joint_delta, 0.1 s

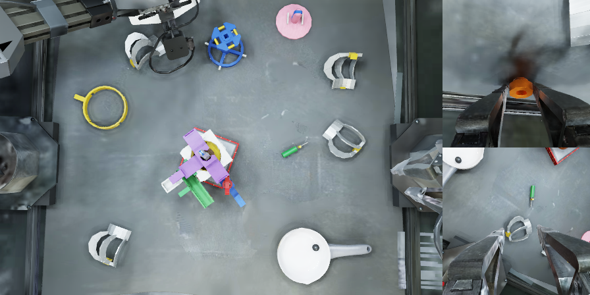R joints 8 -52 42 0 72 -31, -26 -278 245, -6 44 -89, 78 58 24, 37. L joints 39 32 2 27 51 93, 368 141 17, 36 12 -93, -33 94 0, 26. Camera -4 6 721, 6 0 -100, 0 -100 0

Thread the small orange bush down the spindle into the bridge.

R500500500500500500501 L490472490488533514474
